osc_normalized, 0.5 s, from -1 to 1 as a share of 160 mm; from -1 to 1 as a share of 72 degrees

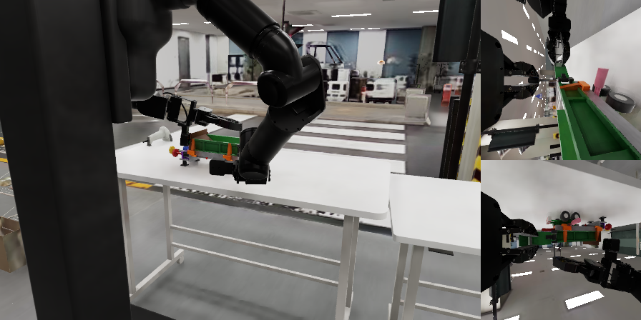R 359 -217 114, 93 36 1, 0 -3 100, 22. L 411 -142 193, 26 -93 -26, 96 27 0, 15. Camera -728 -628 412, 89 37 -27, 39 -92 0

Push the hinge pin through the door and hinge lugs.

[0.000, 0.000, 0.000, 0.000, 0.000, 0.000, 1.00, 0.002, 0.003, -0.060, 0.000, 0.000, 0.000, 1.00]
